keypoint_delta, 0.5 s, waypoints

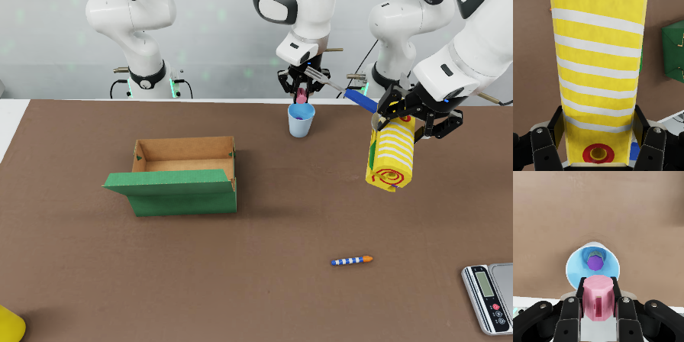R 121 760 806, -2 100 -1, -100 -2 -7, 28. L 274 583 522, -27 95 13, -93 -29 24, 69. Camera 896, 0 81 59, 100 0 0

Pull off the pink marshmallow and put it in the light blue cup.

R505500497475498503531500507 L500500500537512491463488510
